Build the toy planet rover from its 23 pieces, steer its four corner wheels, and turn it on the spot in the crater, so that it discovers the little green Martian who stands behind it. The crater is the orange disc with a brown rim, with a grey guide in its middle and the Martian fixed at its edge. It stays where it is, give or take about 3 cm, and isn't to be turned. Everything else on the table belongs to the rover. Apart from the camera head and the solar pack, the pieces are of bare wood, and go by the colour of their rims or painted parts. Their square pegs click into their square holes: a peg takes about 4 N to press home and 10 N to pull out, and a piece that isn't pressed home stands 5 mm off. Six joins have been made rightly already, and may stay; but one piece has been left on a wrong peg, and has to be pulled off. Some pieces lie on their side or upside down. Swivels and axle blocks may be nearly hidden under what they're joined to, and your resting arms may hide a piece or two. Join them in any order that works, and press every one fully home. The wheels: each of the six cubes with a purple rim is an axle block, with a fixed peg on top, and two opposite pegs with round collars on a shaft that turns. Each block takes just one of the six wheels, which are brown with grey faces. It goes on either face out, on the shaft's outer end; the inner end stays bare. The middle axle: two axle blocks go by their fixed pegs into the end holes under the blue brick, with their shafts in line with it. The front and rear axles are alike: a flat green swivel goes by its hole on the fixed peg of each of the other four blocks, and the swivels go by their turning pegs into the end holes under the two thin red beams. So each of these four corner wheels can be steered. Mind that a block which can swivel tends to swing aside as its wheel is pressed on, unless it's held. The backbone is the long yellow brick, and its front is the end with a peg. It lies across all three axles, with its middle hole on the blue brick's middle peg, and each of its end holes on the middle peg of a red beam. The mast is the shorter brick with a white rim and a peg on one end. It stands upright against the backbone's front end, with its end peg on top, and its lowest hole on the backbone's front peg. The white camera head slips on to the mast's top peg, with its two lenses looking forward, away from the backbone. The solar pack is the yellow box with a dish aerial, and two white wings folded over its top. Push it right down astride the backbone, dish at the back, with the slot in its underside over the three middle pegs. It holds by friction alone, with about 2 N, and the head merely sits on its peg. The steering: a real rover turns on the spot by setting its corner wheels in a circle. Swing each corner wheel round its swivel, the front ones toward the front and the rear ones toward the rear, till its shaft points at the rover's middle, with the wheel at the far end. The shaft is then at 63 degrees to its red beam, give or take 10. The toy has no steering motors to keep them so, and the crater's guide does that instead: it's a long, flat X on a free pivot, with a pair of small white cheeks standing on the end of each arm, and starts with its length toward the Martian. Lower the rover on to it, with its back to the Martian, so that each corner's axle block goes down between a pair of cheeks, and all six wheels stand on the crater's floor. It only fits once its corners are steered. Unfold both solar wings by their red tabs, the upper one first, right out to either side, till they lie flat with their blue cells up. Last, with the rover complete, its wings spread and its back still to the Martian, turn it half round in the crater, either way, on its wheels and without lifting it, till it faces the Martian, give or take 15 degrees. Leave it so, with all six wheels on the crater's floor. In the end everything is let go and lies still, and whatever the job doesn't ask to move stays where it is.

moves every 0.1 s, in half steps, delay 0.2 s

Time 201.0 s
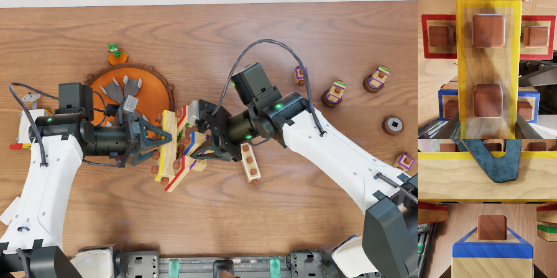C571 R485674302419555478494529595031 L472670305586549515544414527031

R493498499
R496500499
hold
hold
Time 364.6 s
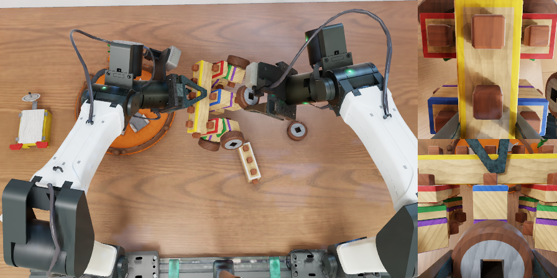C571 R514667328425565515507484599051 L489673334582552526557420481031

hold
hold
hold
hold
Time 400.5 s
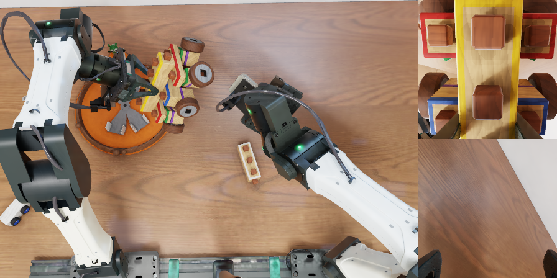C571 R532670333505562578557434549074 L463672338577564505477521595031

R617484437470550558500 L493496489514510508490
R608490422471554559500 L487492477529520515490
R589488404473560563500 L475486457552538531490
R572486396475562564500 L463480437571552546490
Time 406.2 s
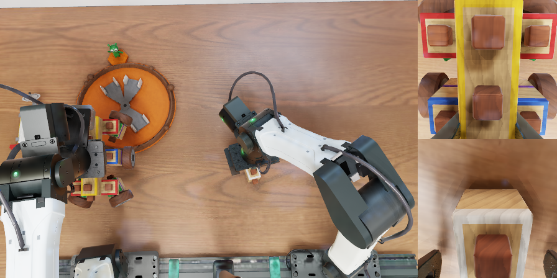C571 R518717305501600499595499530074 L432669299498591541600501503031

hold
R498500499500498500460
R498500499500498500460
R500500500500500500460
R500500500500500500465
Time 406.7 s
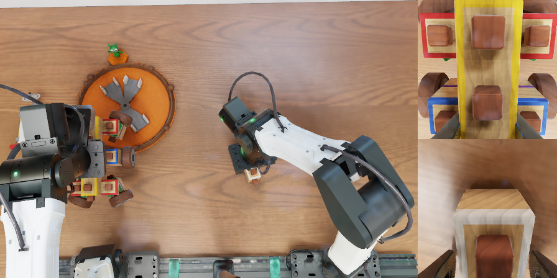C571 R518717305501600499595499530035 L432669299498591541600501503031

R500500500500500500469
R500500500500500500470
R500500500500500500470
hold
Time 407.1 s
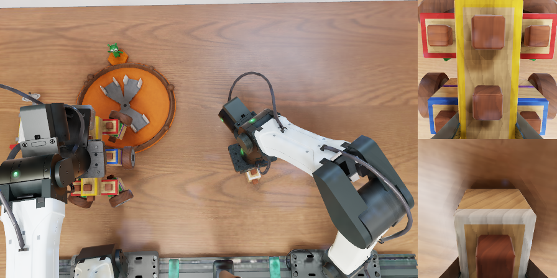C571 R518717305501600499595499530031 L432669299498591541600501503031

hold
R500488500 L503500528506488492490
R499476502 L507500556512476484490
R495450506502504504490 L517502595522454466490
R487424513505506507490 L528504616524440450490
R458408543516526528490 L540504626525430433490
R429400571525546545490 L549508625523428419490
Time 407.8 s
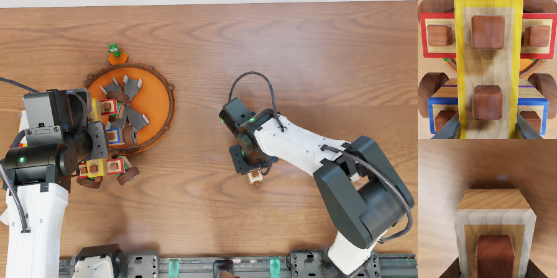C571 R520715303504600495595498530031 L433668315499584554598489519031

R410400587525566565490 L560506621522428411490
R401402595519580579490 L566506616520432404490
R405386598509584591490 L573508604515438397490
R408370593500584600490 L577510599513442393490
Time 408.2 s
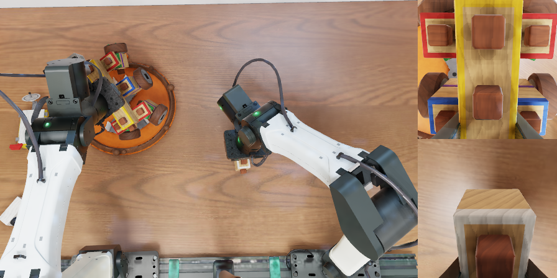C571 R508706314480597512598520507031 L440669339507571570575449543031

R417346585490576607490 L579508588507450391490
R426330574483566612490 L579508578504456391490
R440314560473552614490 L562508557499468408490
R452304544468540615490 L546506542497476423490
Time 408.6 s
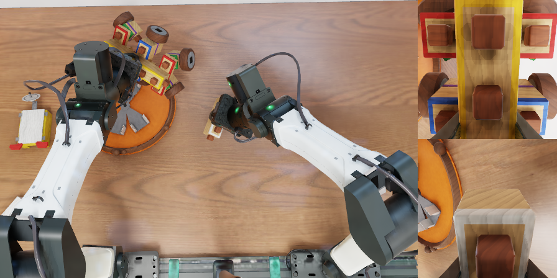C571 R493689331442575533571566474031 L452671357519555581527417550031

R462328526467524599490 L523502523495486448490
R467352512468512582490 L507496513498492468490
R473406502473502553490 L505488507501498483490
R478436503482500532490 L509484505504502488490
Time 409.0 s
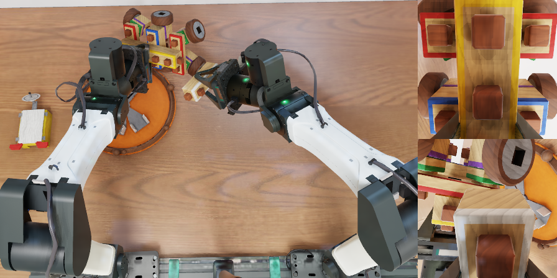C571 R484665340418541540523587457031 L456674362524551583497415553031

R488452506492500519490 L506482505506504492490
R493456509500498513490 L505484504505504494490
R495460509503498510490 L506488502504504495490
R495462509505498507490 L503488502
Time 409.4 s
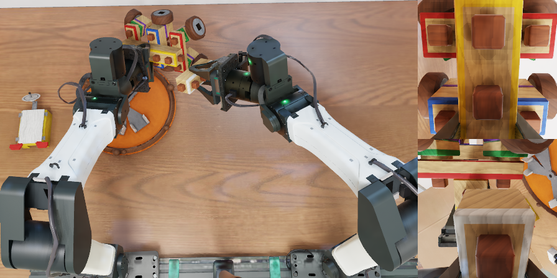C571 R483662340415536538513585448031 L457674362526550583494415553031

R495462509507498508490 L502488501
R497462510508498506490 L499492502
R497468508506498505490 L499492502
R499480504 L499494502
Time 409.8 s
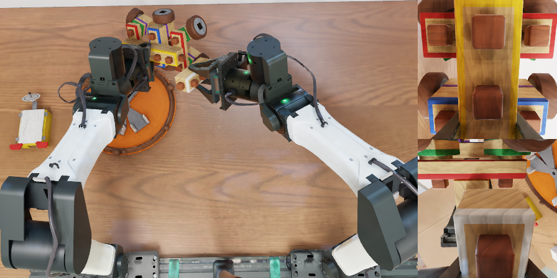C571 R482659340414534538511585449031 L457673362528549583493415552031

R502490501 L500494500
R502496501 L500494500
R503496502 L500494500
R503496502 L499494502
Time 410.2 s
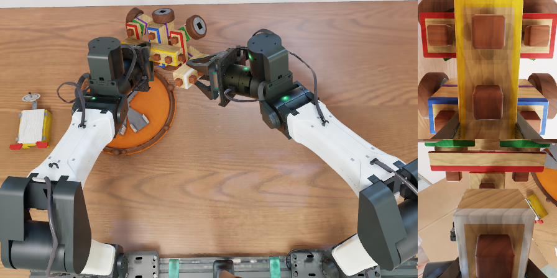C571 R481657340413533538511586450031 L457673362528548583493415552031

R503496502 L499494502
R503496502 L500496500
L500496500
L500496500
L500496500
L500496500
R491502505
R480504509 L500496500
R473510512 L500496500
R469522514
R474522507
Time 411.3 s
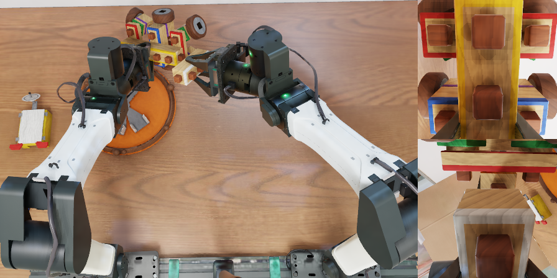C571 R481655342413531538510587452031 L457673363528548583493415552031

R479516501 L500496500
R484510498
R487510497
R487512497
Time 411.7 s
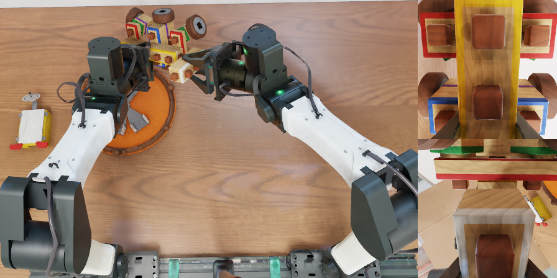C571 R479657343413532538510586451031 L457673363528548583493415552031

R491512498
R496510499
R499506502
hold
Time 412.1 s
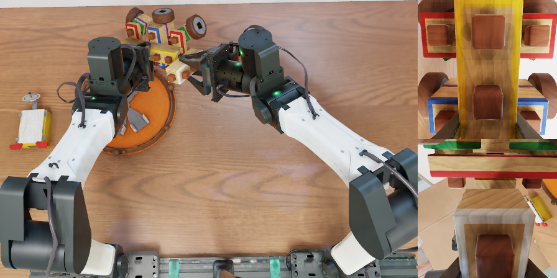C571 R478658343413532538510586451031 L457673363528548583493415552031

hold
hold
hold
hold
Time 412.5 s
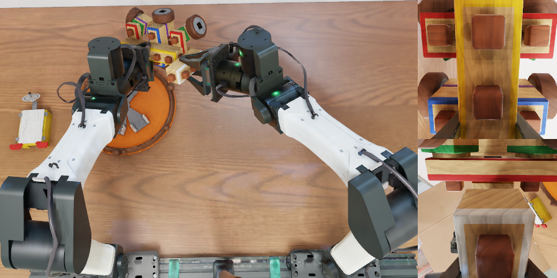C571 R478658343413532538510586450031 L457673363528548583493415552031

R496500499
R493502499
R492502501
R490500503
R493496505
R496494505
R499494504
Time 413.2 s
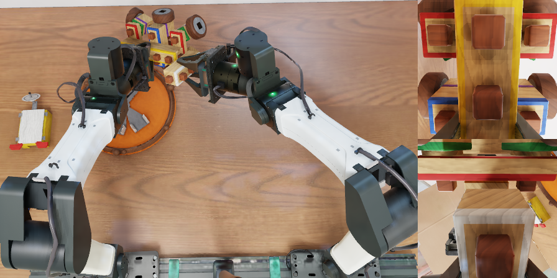C571 R476660343413533538511586450031 L457673363528548583493415552031

R500494503
R500494503
R500496503
hold
hold
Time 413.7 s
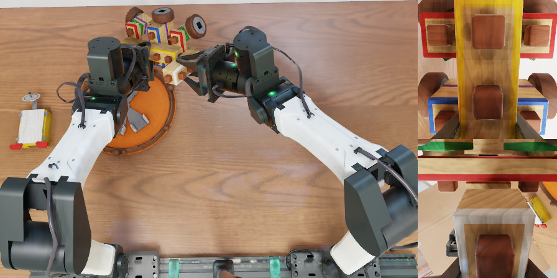C571 R476659343413532538510586450031 L457673363528548583493415552031

hold
R499500502
hold
R496500502
R493502502
R493502502
R492502501
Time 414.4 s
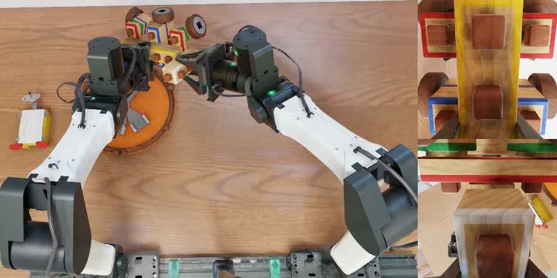C571 R476659344413532538510586450031 L457673363528548583493415552031

R494502501
R496502499
hold
hold
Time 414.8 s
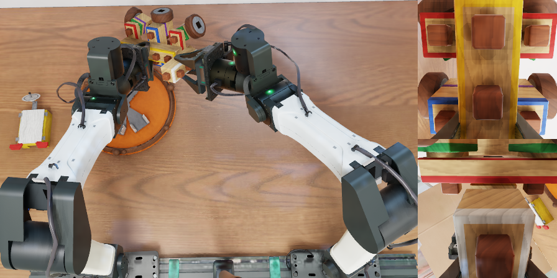C571 R475659344413532538510586450031 L457673363527548583493415551031

hold
hold
hold
hold
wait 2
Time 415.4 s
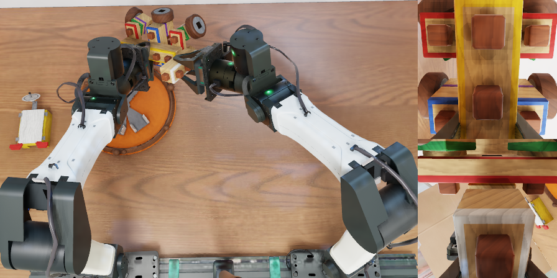C571 R475659344413532538510586450031 L457673363528548583493415552031

hold
R500500500 L503498500
R497502500499498502490 L507498498500502500490
R496504499 L512494497501504498490
R494506498499496502490 L515492497501506498490
R494506498 L519492495502508497490
R492508497497494500490 L525488494501512496490
